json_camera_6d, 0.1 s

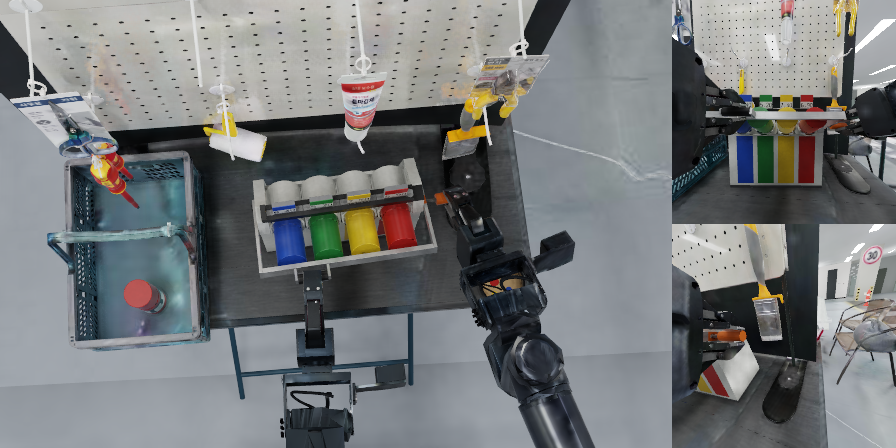R 183 -38 1471, -32 -73 60, 7 61 79, 18. L -35 86 1399, -5 -95 31, 0 31 95, 16. Camera 1603, 0 -22 -97
{"right": {"position": [0.183, -0.038, 1.471], "rotation": [0.946, -0.291, 0.144, 0.069, 0.614, 0.786], "gripper": 0.018}, "left": {"position": [-0.035, 0.086, 1.399], "rotation": [0.999, -0.049, 0.014, 0.002, 0.308, 0.951], "gripper": 0.016}}

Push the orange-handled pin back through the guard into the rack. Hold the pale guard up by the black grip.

{"right": {"position": [0.167, -0.035, 1.469], "rotation": [0.940, -0.304, 0.152, 0.070, 0.612, 0.788], "gripper": 0.000}, "left": {"position": [-0.034, 0.086, 1.399], "rotation": [0.999, -0.049, 0.014, 0.002, 0.308, 0.951], "gripper": 0.013}}
